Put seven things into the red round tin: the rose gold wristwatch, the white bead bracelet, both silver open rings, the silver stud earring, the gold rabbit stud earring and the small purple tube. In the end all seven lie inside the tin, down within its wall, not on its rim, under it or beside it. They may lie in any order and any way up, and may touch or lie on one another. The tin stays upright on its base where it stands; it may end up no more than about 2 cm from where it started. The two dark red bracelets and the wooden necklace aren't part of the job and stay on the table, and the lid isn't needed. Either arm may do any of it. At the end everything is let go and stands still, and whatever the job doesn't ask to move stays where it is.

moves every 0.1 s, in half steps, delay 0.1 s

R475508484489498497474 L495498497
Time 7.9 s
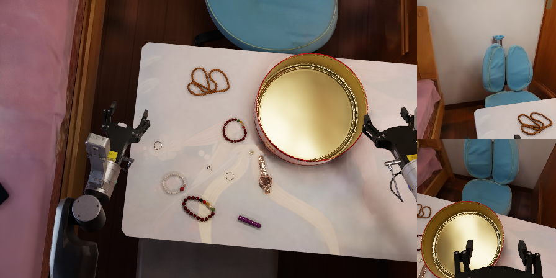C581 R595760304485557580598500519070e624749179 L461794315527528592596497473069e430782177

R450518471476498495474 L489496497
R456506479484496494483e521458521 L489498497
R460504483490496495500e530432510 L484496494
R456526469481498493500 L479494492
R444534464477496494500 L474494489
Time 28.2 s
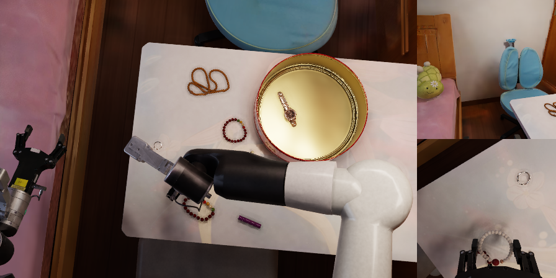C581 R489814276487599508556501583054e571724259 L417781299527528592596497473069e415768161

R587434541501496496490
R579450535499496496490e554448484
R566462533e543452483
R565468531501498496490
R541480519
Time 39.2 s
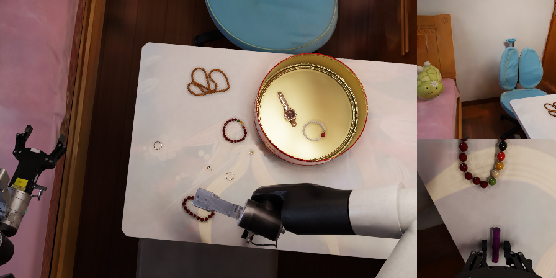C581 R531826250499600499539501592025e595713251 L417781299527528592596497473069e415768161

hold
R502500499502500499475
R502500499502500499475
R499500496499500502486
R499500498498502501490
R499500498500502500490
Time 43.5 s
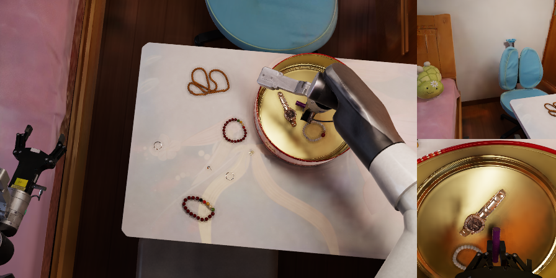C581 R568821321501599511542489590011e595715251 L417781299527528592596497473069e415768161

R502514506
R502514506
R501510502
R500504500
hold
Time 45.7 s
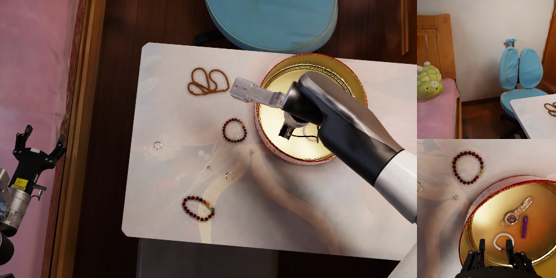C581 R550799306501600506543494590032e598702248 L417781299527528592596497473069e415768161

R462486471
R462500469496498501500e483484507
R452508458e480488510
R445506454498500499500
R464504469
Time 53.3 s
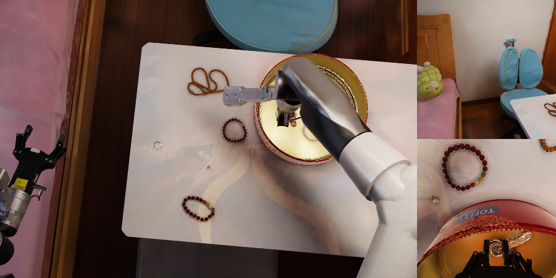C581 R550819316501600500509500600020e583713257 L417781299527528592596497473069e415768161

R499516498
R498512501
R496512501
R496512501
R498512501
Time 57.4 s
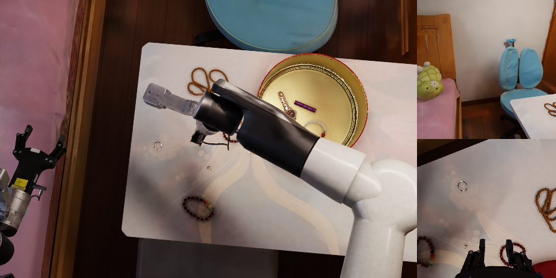C581 R499804304484598507542500591032e573719259 L417781299527528592596497473069e415768161

R448526494503508503500
R438534479499506504500
R438536481499506504500e455516503
R439536483499508504500e453506503
R465522494
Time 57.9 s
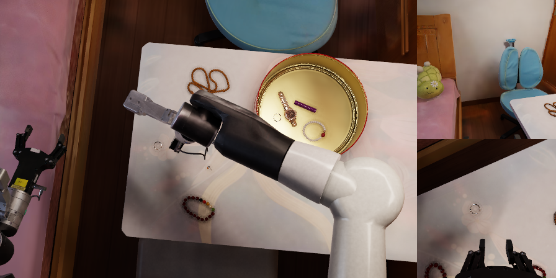C581 R486811302482598510548500588032e565723260 L417781299527528592596497473069e415768161

R469520493501502502500
R467524493501504504500
R468522489e473500500
R474518491e473492500
R481512499502502499500
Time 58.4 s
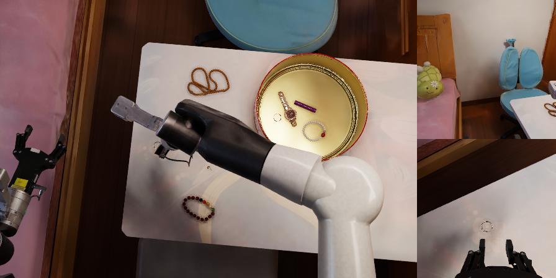C581 R478817300480598511550501587032e558725260 L417781299527528592596497473069e415768161

R482510497
R484512496
R485510498
R487510498e483496499
R488512495e485494498
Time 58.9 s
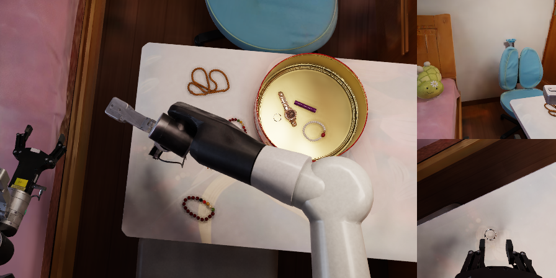C581 R474819299481597511551500586032e554726260 L417781299527528592596497473069e415768161

R489508499
R492506500
R494504500
R498504499
hold
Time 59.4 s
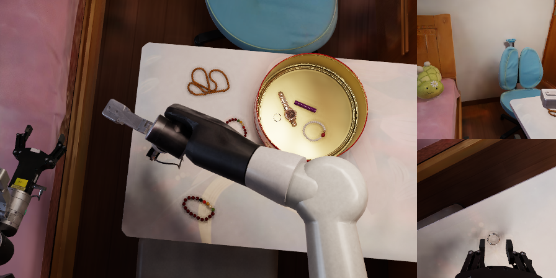C581 R473820299481597511551500586032e551726260 L417781299527528592596497473069e415768161

hold
R498506499
R497512497
R497510497
R498510499
R498512501
R498510499
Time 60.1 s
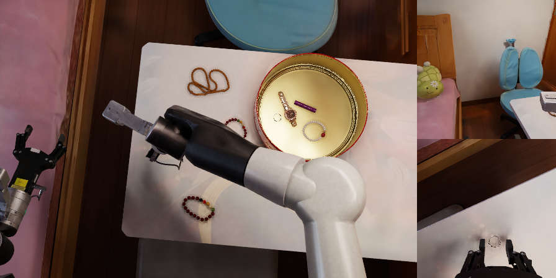C581 R473822299481597511551500586032e551727260 L417781299527528592596497473069e415768161

R498510499
R498512501
R499510498
R499508498
R498506501
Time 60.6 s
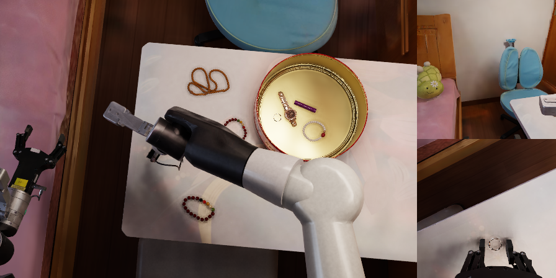C581 R473825298481597511551500586032e550728259 L417781299527528592596497473069e415768161

R498506501
R498506499
R499508498
R500508500
R500500500
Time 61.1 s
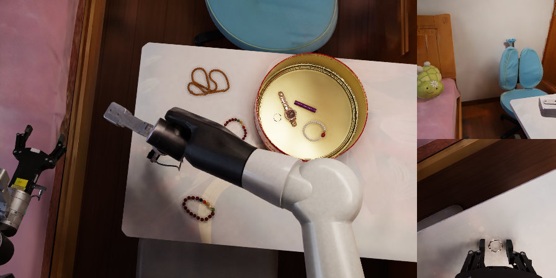C581 R473826299480597511551500586032e550729259 L417781299527528592596497473069e415768161

R500500500
hold
hold
R500502500500500500467
R500502500500500500468
R500502500500500500480
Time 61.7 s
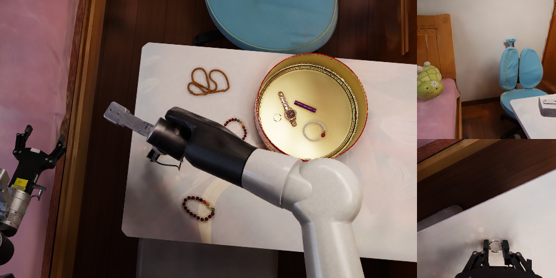C581 R473826299480597511551500586020e550728259 L417781299527528592596497473069e415768161

R500502500500500500481
R500502500500500500481
R499500498500500500481
R511470503502498499490
R523440508501498498490
R548418528505494494490
R566414535507492494490
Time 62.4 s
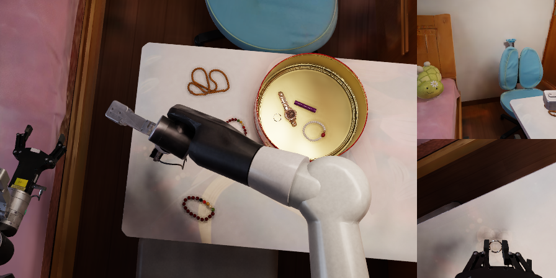C581 R476819299482598511549499587019e554724260 L417781299527528592596497473069e415768161

R583422542508492491490
R592430544508490491490
R584448538506492492490
R572462533504494493490
R564468527505494494490e522446489
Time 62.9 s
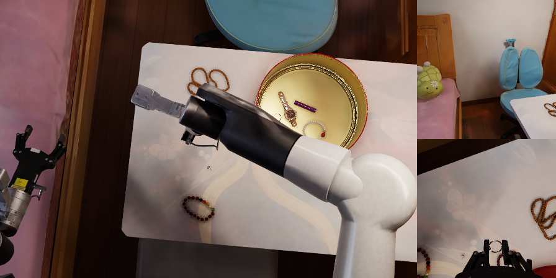C581 R496804307488598514541492591019e566709260 L417781299527528592596497473069e415768161

R542478521505496496490e512454490
R547478524505496494490
R557480523503494495490
R567478530505494494490
R544484521505496496490
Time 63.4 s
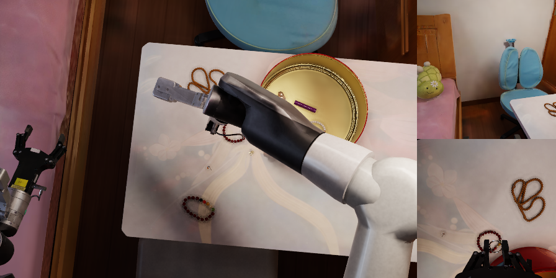C581 R510799313491598516535488593019e571700258 L417781299527528592596497473069e415768161

R543488519503496497490
R557488523503494495490
R572486531504496493490
R546488522505498496490
R544494521503496497490
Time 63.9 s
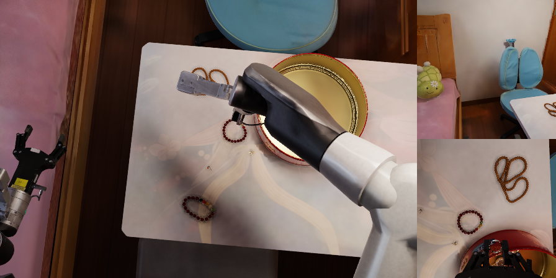C581 R524797318495598518530484594019e576696256 L417781299527528592596497473069e415768161

R557500523503494495490
R572498531505496494490e535508492
R545496520e532514495
R540508515502498499490
R552514520503494497490
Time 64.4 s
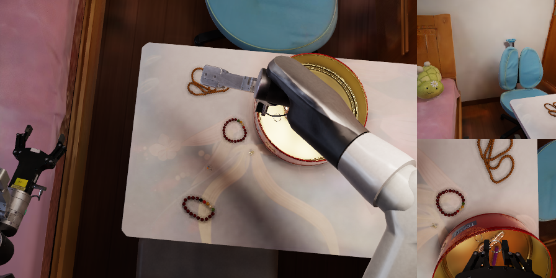C581 R537797324498598521525480595019e582697254 L417781299527528592596497473069e415768161

R568516526503496495490
R542510517e524522497
R540518515501498498490e527532498
R545532518502496499490
R558536521501496498490
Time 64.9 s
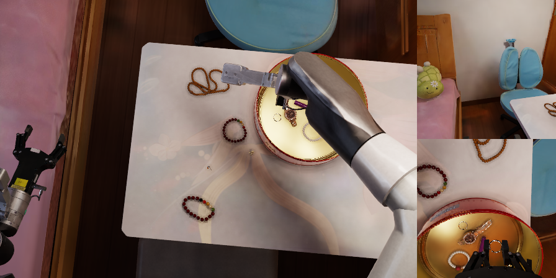C581 R550801329500597523520477595019e587701254 L417781299527528592596497473069e415768161

R553544518
R549550517501500498490e517548501
R532538509e516542499
R518536503
R514534506
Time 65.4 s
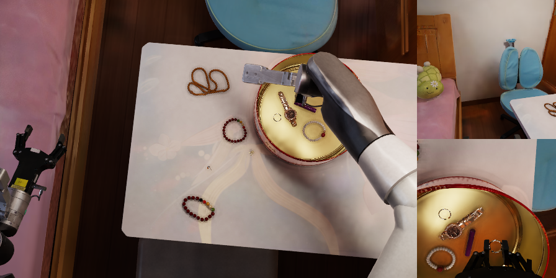C581 R561811333502597524518476595019e590710254 L417781299527528592596497473069e415768161

R514530504
R509526504500500500488
R507524504
R505522503e504526499
R500500500
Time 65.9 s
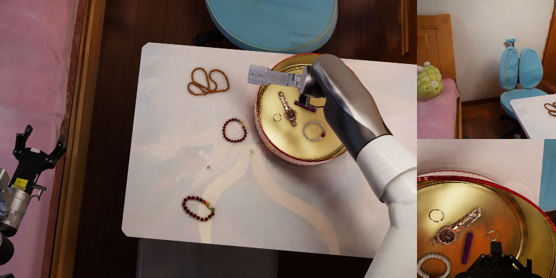C581 R564818335502597524518476595000e589715254 L417781299527528592596497473069e415768161

R500500500500500500500
R501498504
hold
hold
hold
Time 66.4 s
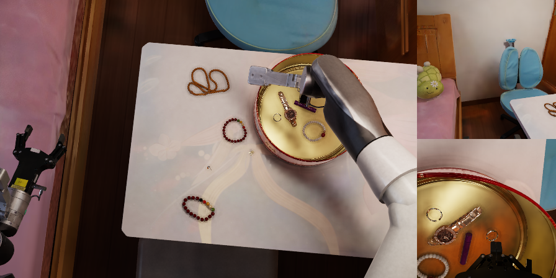C581 R565819335503597524517476595000e590715254 L417781299527528592596497473069e415768161

R488474489498496501527
R478450475496494501527
R465430460496490499521
R455426445491488498505
R455438446492486500500
R460452455494488500500
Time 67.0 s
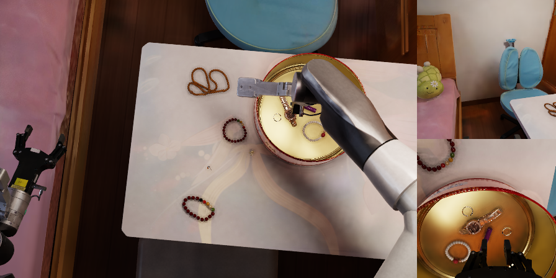C581 R556807324501598518509482598026e593706252 L417781299527528592596497473069e415768161

R464460454494490500500
R459464452494490500500e510482491
R458468448492490500500e508486491
R454474449492488502500
R456482448494488500500
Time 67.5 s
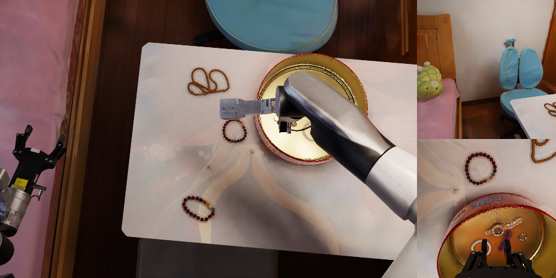C581 R546799311500599511499489599026e594700250 L417781299527528592596497473069e415768161

R455490446492488500500
R453492445490486501500
R456512450492488500500
R459530454492488500500
R467534458492490500500
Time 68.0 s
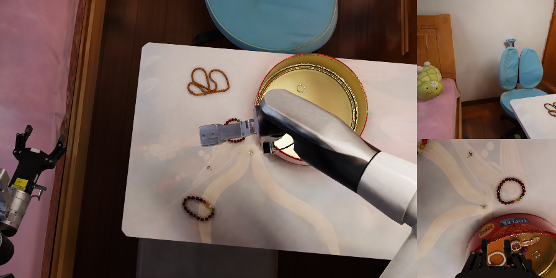C581 R536799297500600503488497599026e592699250 L417781299527528592596497473069e415768161

R478546473496494499500
R485556484498496501500
R495542489
R499536496
R501536502
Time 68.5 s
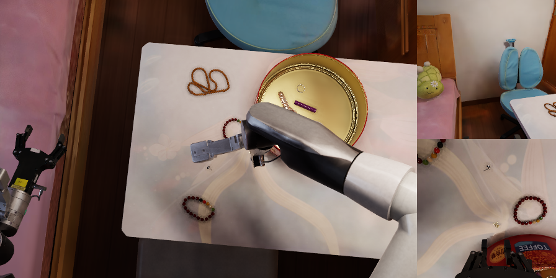C581 R532810292499600500484500599026e589705253 L417781299527528592596497473069e415768161

R501534498
R501526502
R501522504
R501520504e501522502
R501516502e501520502
